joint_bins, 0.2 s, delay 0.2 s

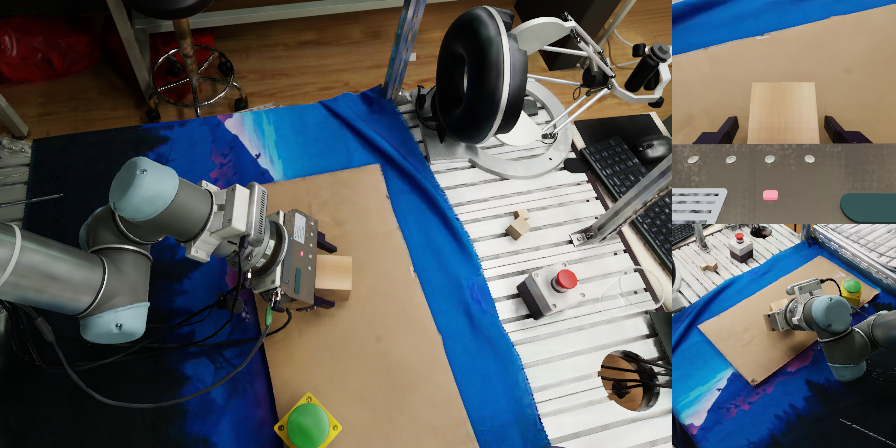R joints -8 -78 135 -191 -96 6, 595 1 42, 68 -19 -71, -26 -96 0, 94. Camera 483 -269 822, 17 42 -89, 97 -23 7

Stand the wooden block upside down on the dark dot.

124 136 84 194 135 126 218
